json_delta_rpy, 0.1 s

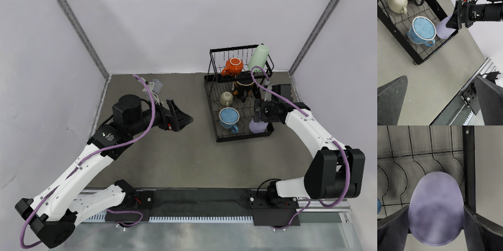R 340 -295 118, 56 2 -83, 3 -100 0, 61. L 231 64 320, 59 -76 -27, -53 -62 58, 85. Camera -111 21 859, 49 3 -87, 0 -100 -3

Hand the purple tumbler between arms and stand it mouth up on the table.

{"right": {"position": {"x": 1.2, "y": 0.0, "z": 10.0}, "rotation": {"roll": 0.7, "pitch": -0.3, "yaw": -0.4}, "grip": 0.55}}
